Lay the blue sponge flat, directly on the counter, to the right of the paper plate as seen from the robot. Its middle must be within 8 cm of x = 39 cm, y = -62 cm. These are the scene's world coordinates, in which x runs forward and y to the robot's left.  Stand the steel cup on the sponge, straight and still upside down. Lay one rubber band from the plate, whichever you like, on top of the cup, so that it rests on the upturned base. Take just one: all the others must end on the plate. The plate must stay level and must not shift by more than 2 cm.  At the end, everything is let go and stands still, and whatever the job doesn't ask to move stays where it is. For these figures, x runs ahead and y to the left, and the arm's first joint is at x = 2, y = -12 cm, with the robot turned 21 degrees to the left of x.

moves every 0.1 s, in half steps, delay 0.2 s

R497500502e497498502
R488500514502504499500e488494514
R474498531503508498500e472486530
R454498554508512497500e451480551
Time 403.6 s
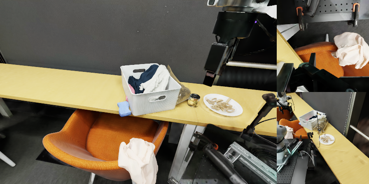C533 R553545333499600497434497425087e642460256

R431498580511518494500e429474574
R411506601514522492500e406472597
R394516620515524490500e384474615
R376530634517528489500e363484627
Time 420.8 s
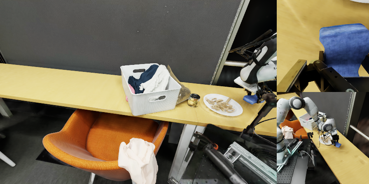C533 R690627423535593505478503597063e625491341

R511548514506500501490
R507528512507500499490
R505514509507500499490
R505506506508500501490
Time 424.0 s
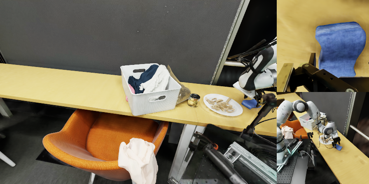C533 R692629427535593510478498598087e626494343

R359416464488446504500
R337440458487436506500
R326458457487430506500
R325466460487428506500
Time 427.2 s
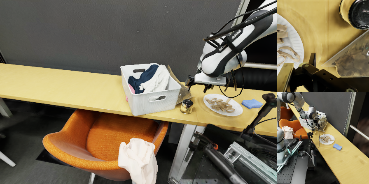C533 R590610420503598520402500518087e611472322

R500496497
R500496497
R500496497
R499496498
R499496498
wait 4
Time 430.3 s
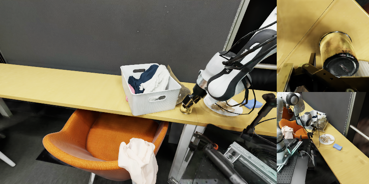C533 R578625405485596524414500449087e615476327

R496510524507498502500
R497508522507498502500
R498508520507498502500
R497510515
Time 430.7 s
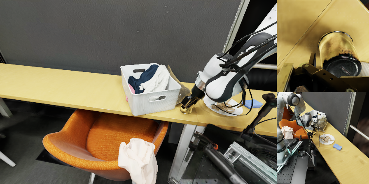C533 R577626406485596525414500449087e614478329

R497508510
R498506507
R498502504
hold
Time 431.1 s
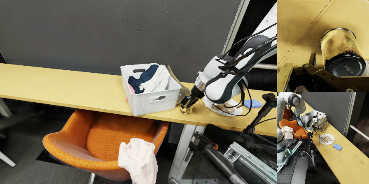C533 R577628408484595526414500449087e614479331

hold
R502496499
R503498498
R503498498
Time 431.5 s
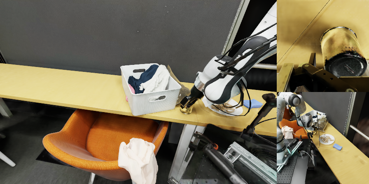C533 R577628409484595527414500448087e614480331

R502498496
R500498497
R500498497
R500498497
R500498497
R500498497
R500498497
R500498497
R500498497
R500498497
R500498497500500500460
R500498497500500500460
R500498497500500500460
R500496497500500500460
R500496497500500500460
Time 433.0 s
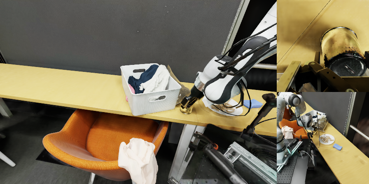C533 R577628408484595527414500448065e614480331

R500496500500500500460
R500496500500500500460
R500498500500500500460
hold
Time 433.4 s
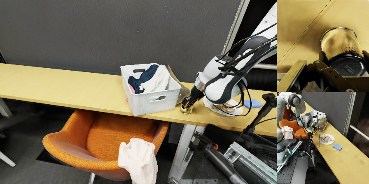C533 R577628408484595527414500448063e614479331

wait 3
R506484501
R510468500
R524434501
R540410499
R568400505496516498490
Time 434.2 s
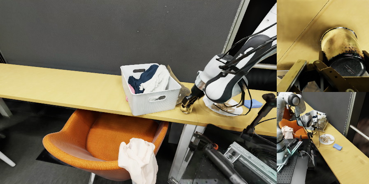C533 R577624409483595528414500448063e616477328

R591400512496532498490
R607424520496552498490
R610448525496568501490
R612470531496580501490
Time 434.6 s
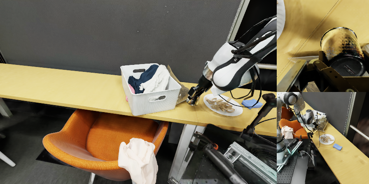C533 R589610412487595530409501458063e621471321

R614482537496584501490
R616488543496586501490
R620488548498586501490
R630492548497584500490
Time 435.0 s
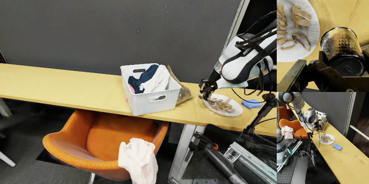C533 R607606417499595532400500497063e621468316

R638494546497582500490
R650500542497576500490
R661506539498572497490
R666514532498570497490
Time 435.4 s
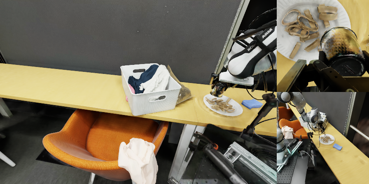C533 R628603421511595530407499538063e621468316

R669520527496568498490
R669522524497566500490
R671522523497564500490
R670524521497564500490
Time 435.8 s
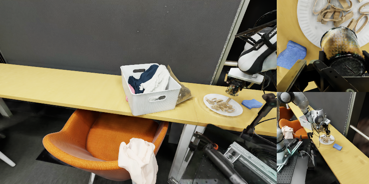C533 R654602423520595524425499566063e624470319

R667524521497562500490
R645534523498556501490
R625542523498550501490
R593564524497534500490
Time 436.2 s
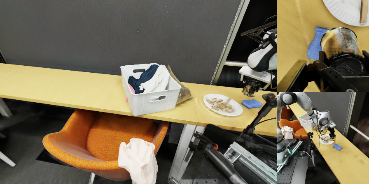C533 R679603423527595517448499585063e628474324

R569580522497520500490
R545586521496512501490
R530584522498508501490
R518574526
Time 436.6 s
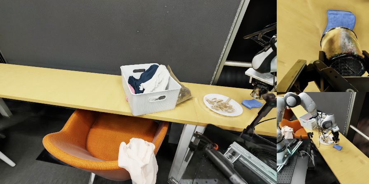C533 R691610422529595512459501591063e631479331

R511564527
R507556525
R506552523
R505540522
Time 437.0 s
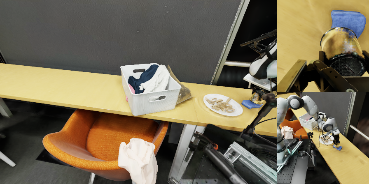C533 R693618423529595511460502591063e632484335

R505532522
R505524522
R503520520
R505518519
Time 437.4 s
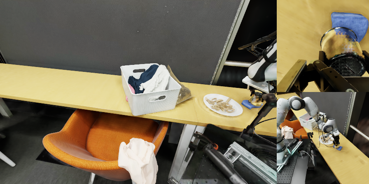C533 R693621423529595511459502591063e632486337

R504520518
R504518515
R503514510
R502508506
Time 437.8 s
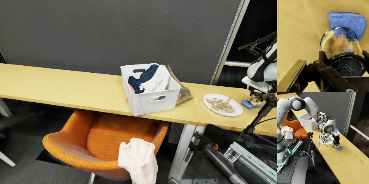C533 R693622424528595512460500592063e633488338

R501502504
hold
hold
hold
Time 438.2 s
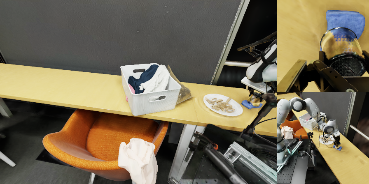C533 R694623426529595512461500592063e633489339

hold
R499500498500500500524
R499500498500500500524
R499500498500500500524
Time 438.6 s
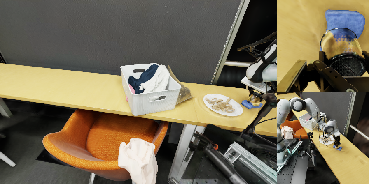C533 R694623426529595512461500592063e633489339

R498500497500500500518
R499500496500500500509
hold
hold
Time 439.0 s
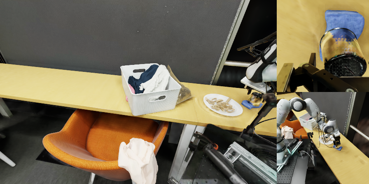C533 R693623426528595512461500592087e633489339

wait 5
R495482497
R491464495
R481436492
R472410487
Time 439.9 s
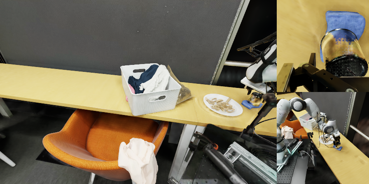C533 R693623426528595513461500592087e633488338

R444408488494488502484
R420414487488476507484
R394434495484458512462
R379450502481446515472
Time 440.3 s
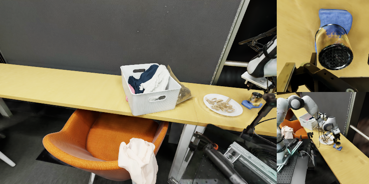C533 R688613428527595515458497591074e631483334

R378474504483446514461
R386490504486450514468
R399512501487466510477
R409528498491480507487
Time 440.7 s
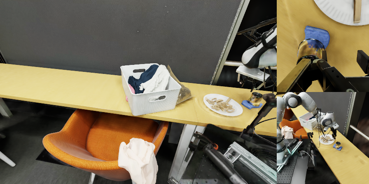C533 R669608431517597515437499578045e630479330

R431532496492490503500
R445534498493494501500
R469524499494498499500
R483514501
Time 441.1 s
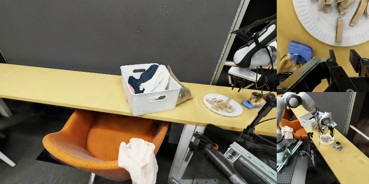C533 R657612431513598514431499572031e628479330

R497506502
hold
R502500503
R502500503
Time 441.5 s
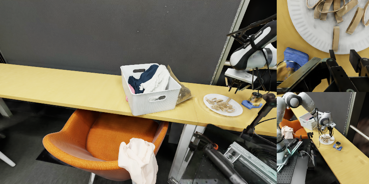C533 R655614431513598513431500572031e627480331

R502500503
R502500503
hold
hold
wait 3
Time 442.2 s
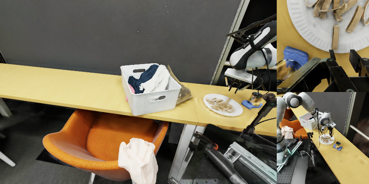C533 R655614432513598513431500572031e627480332

hold
hold
hold
R499518498
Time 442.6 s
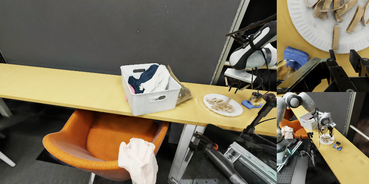C533 R655614431514598512431501572031e626480332

R496534498502502499500
R495560497503504498500
R493578501508504497500
R497578505508504497500
R499570506508502497500
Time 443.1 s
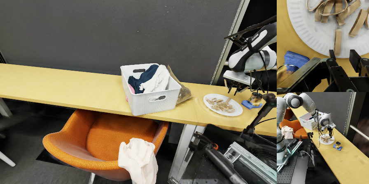C533 R654620430514598511432502574031e626483334

R505554509508502497500
R507540515506500498500
R508534517506500498500
R509532518507498499500
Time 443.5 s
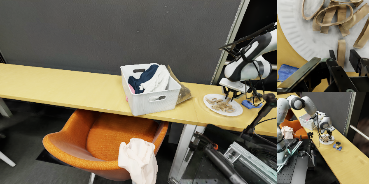C533 R654630429516598511434502575031e625488339

R507524515507498499500
R506516513507498499500
R504508512506500501500
R503502510506500501500
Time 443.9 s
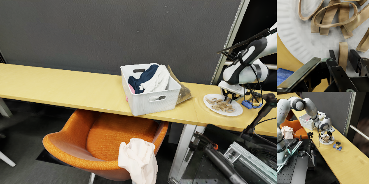C533 R655633430516598511433502575031e625491341

R502500509506500501500
R501500507
R502502506
hold
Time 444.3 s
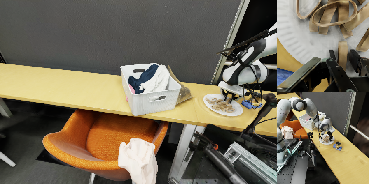C533 R655633431516598512434502575031e625492341

hold
hold
R496500498
R495498497
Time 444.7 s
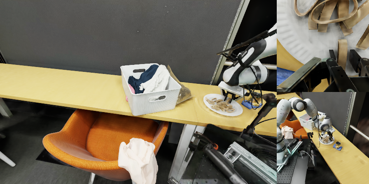C533 R656634432516598514434501575031e625492342

R495500497
R496498498
hold
hold
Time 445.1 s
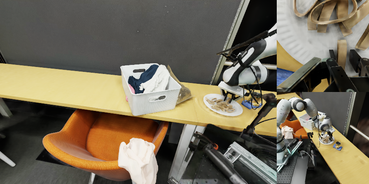C533 R655634432516598514434500575031e625492342

hold
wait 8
R500498497500498500469
R500498497500498500469
R500498497500498500472
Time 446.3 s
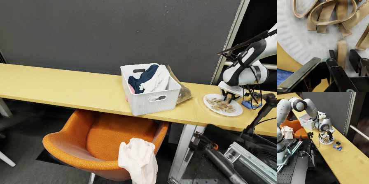C533 R655634432516598514434500575028e625492342

R500498500500498500481
R500500500500498500487
R500500500500498500487
R501500502500498500487
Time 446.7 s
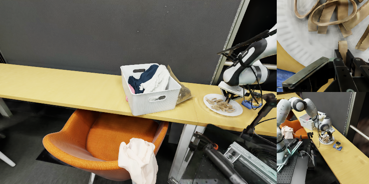C533 R655634432516598514434500575013e625491341

R501500502
hold
hold
hold
R500484500
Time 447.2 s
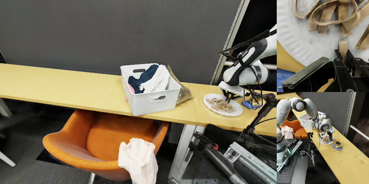C533 R655634432516598514433500574013e626491341

R500466500
R504434499
R508408494
R517406486494518502490
R527414479494536505490
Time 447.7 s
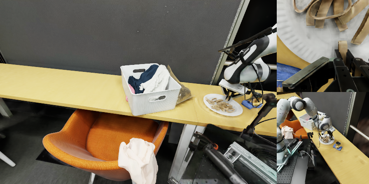C533 R655627434515597516433498574013e626488339

R539430475492558509490
R544446475493572513490
R547454478492582516490
R548456487492584516490
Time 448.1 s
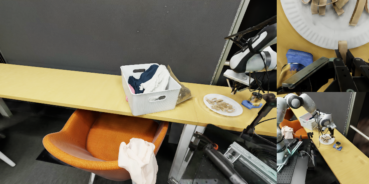C533 R661615431515598512449498586013e627482334

R548458493492586516490
R546460497495586517490
R543468499495584517490
R540474499495582517490
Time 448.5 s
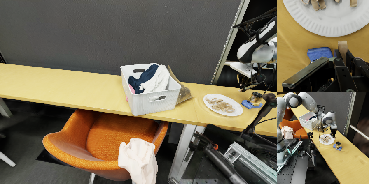C533 R670608428511599504488497599013e628480332

R543482499496566514490
R547488501496550511490
R557506501495532507490
R565520502495522507490
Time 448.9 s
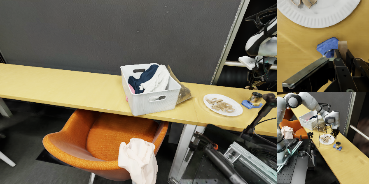C533 R678604426506600501520498598013e631480331

R565534505495514504490
R562544507495510504490
R541546510495504504490
R525546516
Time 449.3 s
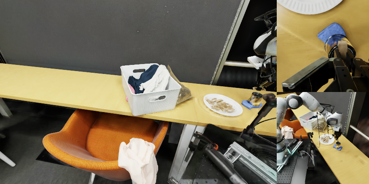C533 R689605424505600500528499596013e634482333

R508544519
R497542522
R496532524
R496522524
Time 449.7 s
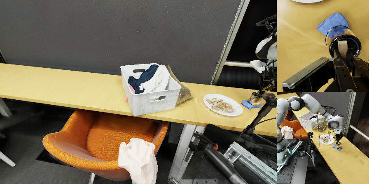C533 R692611422505600498528501596013e637485335

R496516524
R496512524
R496510524
R496512524
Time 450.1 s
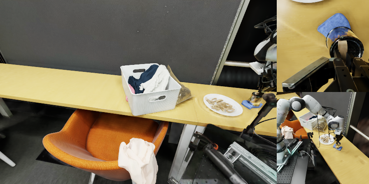C533 R692612423505600497528501596013e637487336

R496512518
R497510512
R497506505
R498500501
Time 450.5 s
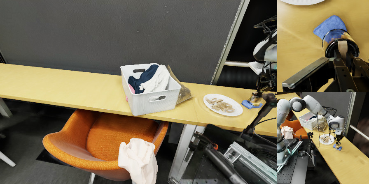C533 R692614425503600499529500596013e637488337

R498496497
R496496495
R498496494
R498496494
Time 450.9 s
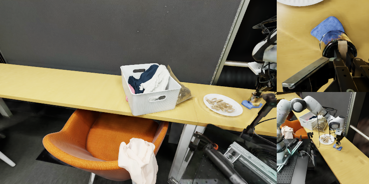C533 R692614426503600499529500596013e637489338

R501496494
R501496494
R500498497
hold
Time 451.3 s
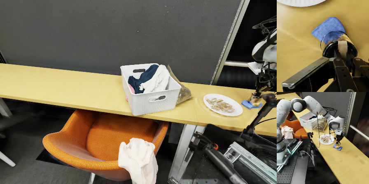C533 R692614426503600498529501596013e637489338

hold
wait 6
R499498498500502500526
R499498498500502500526
R499498498500502500526
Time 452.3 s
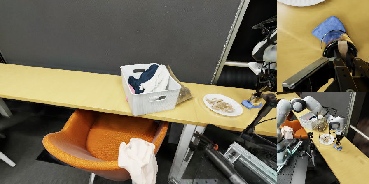C533 R692614426503600498529501596013e637489338

R499498498500500500517
R499498498500500500508
hold
hold
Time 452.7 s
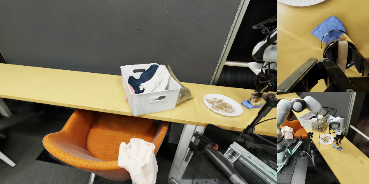C533 R692614426503600498529501596039e636489338

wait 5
R499484498
R499468498
R504444499502500499511
R507426499502500499511
R514416499500500500532
R522414498499500498524
